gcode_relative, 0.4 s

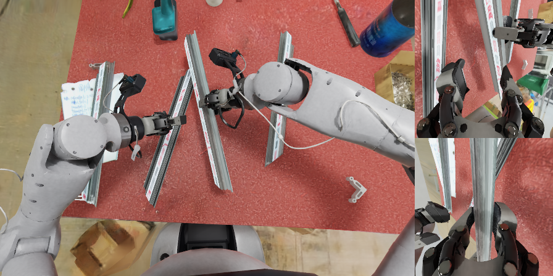R 477 -6 119, 14 65 -75, 14 -76 -64, 30. L 419 76 159, 33 -65 -68, -8 -74 67, 53. Camera 234 -2 753, 22 -1 -97, -4 -100 0

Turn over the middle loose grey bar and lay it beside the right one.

T1 G91 G1 X-1.1 Y2.2 Z1.9 A2.6 B0.3 C-5.8 S15.4
T2 G91 G1 X4.2 Y-21.3 Z-1.7 A-1.7 B3.2 C-0.4 S51.6
